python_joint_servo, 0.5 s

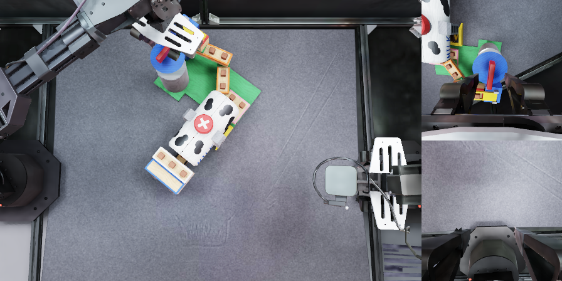R joints 4 -41 39 -2 87 4, -2 -305 202, 1 3 -100, 100 -2 1, 53. L joints 32 26 -36 2 102 -27, 267 88 215, 1 5 -100, 49 87 4, 45. Camera 2 -9 844, 12 0 -99, 0 -100 0
right.servo_j([0.061, -0.710, 0.672, -0.030, 1.523, 0.076])
right.gripper.move(0.053)
left.servo_j([0.566, 0.456, -0.626, 0.038, 1.773, -0.464])
left.gripper.move(0.045)

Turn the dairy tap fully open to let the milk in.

right.servo_j([0.078, -0.696, 0.685, -0.029, 1.532, 0.077])
right.gripper.move(0.054)
left.servo_j([0.561, 0.623, -1.196, 0.034, 2.145, -0.453])
